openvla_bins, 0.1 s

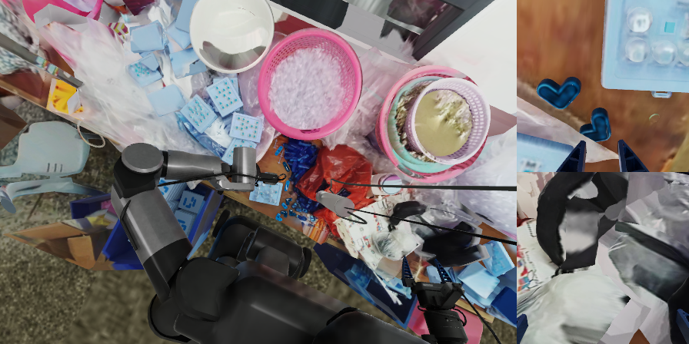R 561 311 822, 8 -76 65, 100 8 -2, 101. L -50 16 938, 0 6 100, -12 99 -6, 21. Camera 993, 0 -6 -100

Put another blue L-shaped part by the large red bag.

128 128 128 128 128 128 255 128 128 128 128 128 128 52
